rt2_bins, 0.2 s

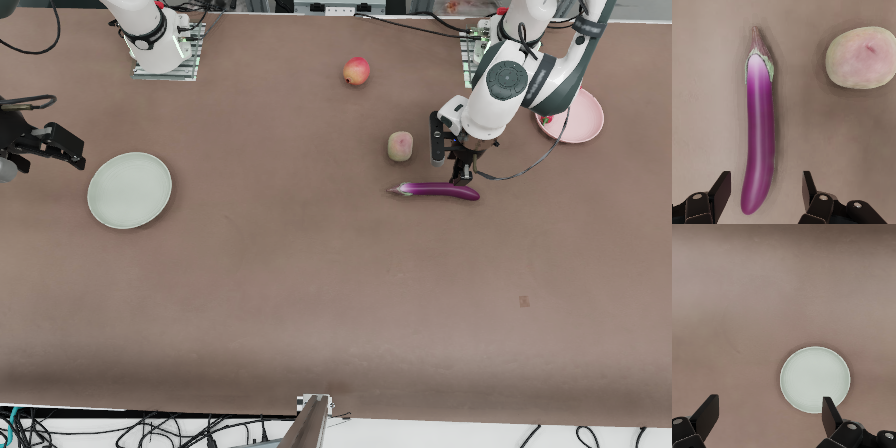R 587 -430 442, 0 3 -100, 6 -100 -3, 89. L 415 318 116, -2 -1 -100, -100 1 2, 64. Camera 875 33 1034, -32 -1 -95, -2 100 0

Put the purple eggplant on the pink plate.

0 128 128 128 128 128 128 1 130 124 125 128 128 128 71
